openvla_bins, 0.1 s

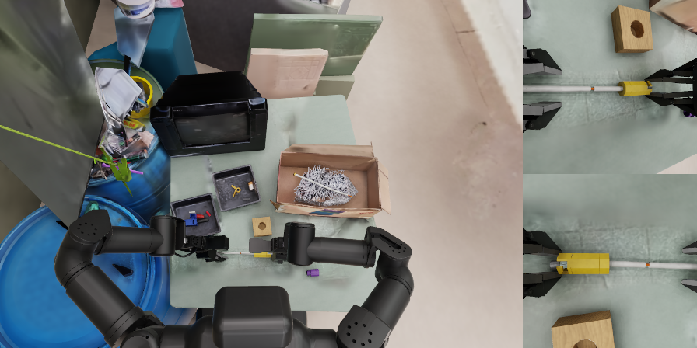R 51 303 1280, -20 37 91, 0 -93 38, 22. L -142 296 1274, 53 34 78, -4 92 -38, 35. Camera 1314, 2 -38 -92

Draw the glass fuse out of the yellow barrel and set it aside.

128 128 128 128 128 128 51 128 128 128 128 128 128 87
